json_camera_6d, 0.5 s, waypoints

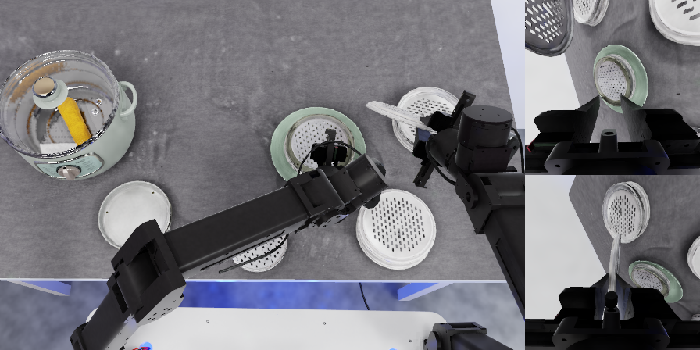R 281 -91 791, -13 -49 86, -33 84 43, 9. L 114 -24 850, 7 -38 92, -8 92 38, 37. Camera 884, -2 -37 -93
{"right": {"position": [0.281, -0.091, 0.791], "rotation": [0.937, 0.226, 0.268, -0.326, 0.841, 0.431], "gripper": 0.009}, "left": {"position": [0.114, -0.024, 0.850], "rotation": [0.994, 0.101, -0.036, -0.079, 0.921, 0.382], "gripper": 0.037}}

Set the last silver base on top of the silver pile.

{"right": {"position": [0.246, -0.088, 0.789], "rotation": [0.968, 0.167, 0.187, -0.240, 0.831, 0.501], "gripper": 0.000}, "left": {"position": [0.016, 0.012, 0.838], "rotation": [0.884, -0.442, -0.150, 0.467, 0.851, 0.242], "gripper": 0.024}}
